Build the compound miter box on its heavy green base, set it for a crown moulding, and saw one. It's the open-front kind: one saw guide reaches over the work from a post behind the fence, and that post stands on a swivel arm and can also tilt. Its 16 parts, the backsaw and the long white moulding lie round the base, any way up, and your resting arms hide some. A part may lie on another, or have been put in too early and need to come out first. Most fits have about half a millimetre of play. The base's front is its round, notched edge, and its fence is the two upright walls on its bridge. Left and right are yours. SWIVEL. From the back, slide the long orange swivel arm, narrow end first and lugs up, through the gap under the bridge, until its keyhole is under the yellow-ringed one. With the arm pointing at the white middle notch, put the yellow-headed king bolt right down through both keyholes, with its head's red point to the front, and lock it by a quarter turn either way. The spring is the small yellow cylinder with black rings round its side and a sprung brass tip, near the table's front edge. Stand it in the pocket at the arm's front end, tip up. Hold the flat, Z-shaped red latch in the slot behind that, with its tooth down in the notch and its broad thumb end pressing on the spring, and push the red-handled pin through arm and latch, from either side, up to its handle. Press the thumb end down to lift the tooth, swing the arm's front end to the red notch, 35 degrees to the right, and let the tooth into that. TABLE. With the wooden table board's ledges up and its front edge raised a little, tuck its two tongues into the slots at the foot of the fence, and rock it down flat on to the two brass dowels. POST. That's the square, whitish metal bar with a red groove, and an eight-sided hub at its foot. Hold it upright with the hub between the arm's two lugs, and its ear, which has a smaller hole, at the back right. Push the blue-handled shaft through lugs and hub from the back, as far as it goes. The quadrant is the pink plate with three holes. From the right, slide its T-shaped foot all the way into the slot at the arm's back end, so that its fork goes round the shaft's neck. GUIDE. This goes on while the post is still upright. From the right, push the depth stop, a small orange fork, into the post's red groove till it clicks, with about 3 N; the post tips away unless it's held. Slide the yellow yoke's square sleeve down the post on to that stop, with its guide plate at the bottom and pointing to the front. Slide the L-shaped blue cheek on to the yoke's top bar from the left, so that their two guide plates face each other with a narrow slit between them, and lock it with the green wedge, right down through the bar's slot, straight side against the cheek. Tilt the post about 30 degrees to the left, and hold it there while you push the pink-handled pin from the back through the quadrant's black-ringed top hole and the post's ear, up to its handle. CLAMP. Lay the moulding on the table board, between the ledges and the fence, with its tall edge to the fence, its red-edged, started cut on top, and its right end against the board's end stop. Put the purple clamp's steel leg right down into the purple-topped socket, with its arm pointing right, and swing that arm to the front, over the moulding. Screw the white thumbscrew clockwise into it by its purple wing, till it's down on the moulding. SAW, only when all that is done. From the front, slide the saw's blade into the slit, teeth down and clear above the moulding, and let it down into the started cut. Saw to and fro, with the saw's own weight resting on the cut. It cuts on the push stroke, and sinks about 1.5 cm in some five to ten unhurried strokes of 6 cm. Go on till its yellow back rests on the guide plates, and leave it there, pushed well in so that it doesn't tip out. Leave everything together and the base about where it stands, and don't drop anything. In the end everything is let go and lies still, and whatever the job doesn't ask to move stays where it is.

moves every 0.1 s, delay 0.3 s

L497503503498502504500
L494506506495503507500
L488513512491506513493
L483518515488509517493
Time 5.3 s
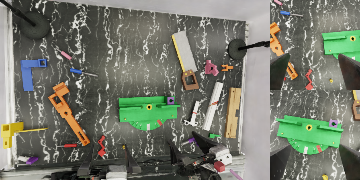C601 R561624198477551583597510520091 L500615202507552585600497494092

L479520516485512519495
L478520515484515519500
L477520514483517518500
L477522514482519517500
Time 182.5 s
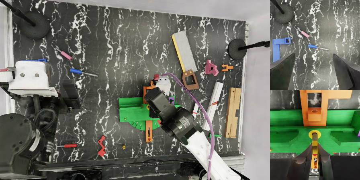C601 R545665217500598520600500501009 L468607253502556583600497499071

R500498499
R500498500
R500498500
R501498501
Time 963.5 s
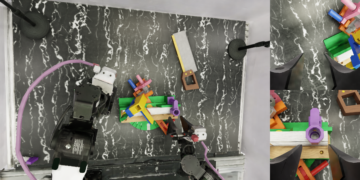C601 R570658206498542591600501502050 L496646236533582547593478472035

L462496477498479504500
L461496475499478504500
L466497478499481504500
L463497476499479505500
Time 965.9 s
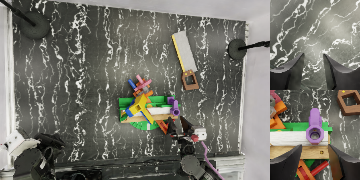C601 R570658206498542591600501502050 L443655196464584541569494572035

L475509467501479508500
L474509466501477509500
L477510469500480508500
L477511467500479509500
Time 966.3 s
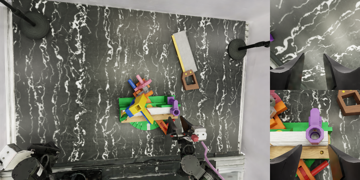C601 R570658206498542591600501502050 L437658188455582536556495583035

L476511468501479510500
L478511470501480509500
L479510471501481509500
L480507477501484509500
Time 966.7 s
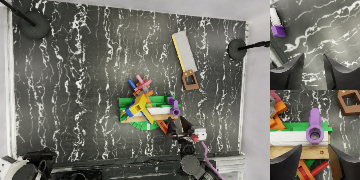C601 R570658206498542591600501502050 L431662178446580527540497592035

L482508478500485508500
L483507480500486508500
L487502486500490507500
L487501489500492507500
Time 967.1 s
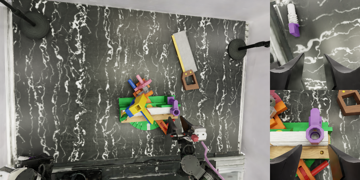C601 R570658206498542591600501502050 L427667171439577519526497596035

L487501490500493506500
L487503489499493506500
L487504489498493505500
L488503490498494506500
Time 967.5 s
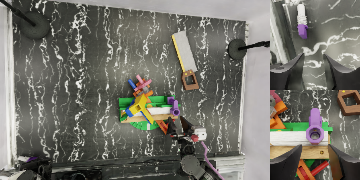C601 R570658206498542591600501502050 L425668168436575516520496598035

L487502490498495506500
L489502490498496505500
L491500491498497505500
L492498494498498505500
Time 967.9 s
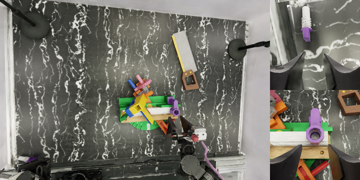C601 R570658206498542591600501502050 L423670166435575514515495599035

L494497495498499504500
L495498495497498504500
L495498494497498503500
L495498494497498503500
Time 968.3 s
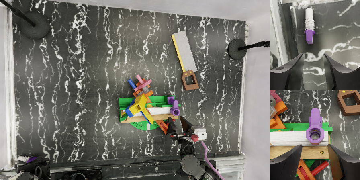C601 R570658207498542591600501502050 L422671166434574513514495599035

L496499496498499502500
L498499497
L499500498
hold
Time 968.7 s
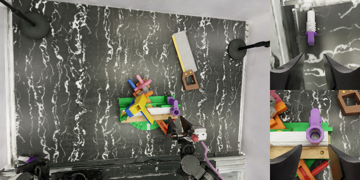C601 R570658207498542591600501502050 L421670165432572511513497599035

hold
hold
hold
hold
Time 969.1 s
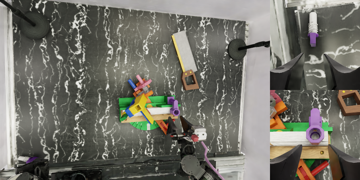C601 R570658207498542591600501502050 L420670164431572510513498599035

L495506501
L490511501500500500500
L489511502
L490510506
L491508510502503500500
L492509510503503500500
L494507510503503499500
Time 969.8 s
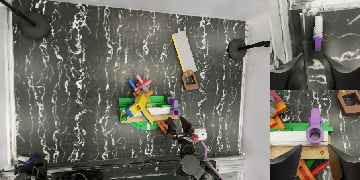C601 R570658207498542591600501502050 L417673162430571507509500600035

L495506510503503499500
L495505510503503499500
L495506509503503499500
L495507508503503499500
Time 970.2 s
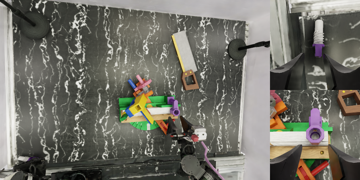C601 R570658207498542591600501502050 L415676163430571506509501600035

L496506508503503499500
L498504508503503499500
L499501509503503499500
L501501508503503498500
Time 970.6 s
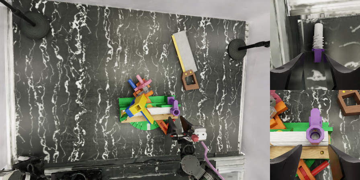C601 R570658207498542591600501502050 L413677163430571506509501600035

L501501507503503498500
L502501507503503498500
L501501506502502498500
L501501504
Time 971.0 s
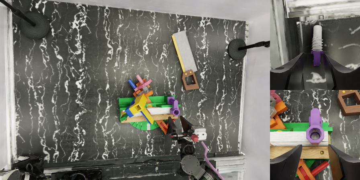C601 R570658207498542591600501502050 L413677164430571507510500599035

L501500503
L500498502
L499498501
L499497501
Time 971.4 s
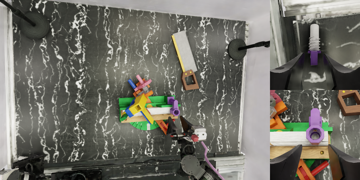C601 R570658207498542591600501502050 L413678165431572509512499599035

L499497501
L499498501
L499498501
L499497501
L499498501
L499498500
L499498500500500501464
L498498500500500501464
L499498500500500501476
L499499500500500501490
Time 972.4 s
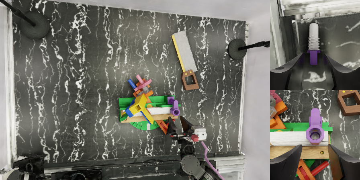C601 R570658207498542591600501502050 L413678165431572510512498599024

L499499500500500501490
L499499500500499501490
hold
hold
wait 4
